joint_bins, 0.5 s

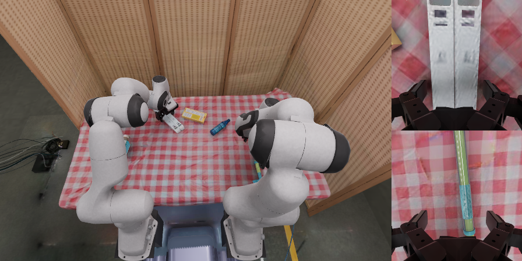R joints -9 -4 -4 -156 2 154 -55, 396 -341 117, 3 1 -100, -8 -100 -2, 85. L joints 2 42 -11 -104 11 144 78, 639 156 14, 0 -1 -100, -67 75 -1, 80. Camera -191 -29 1116, 55 0 -84, 0 -100 0

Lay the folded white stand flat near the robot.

129 128 127 129 128 127 128 255 128 128 128 128 128 128 128 240
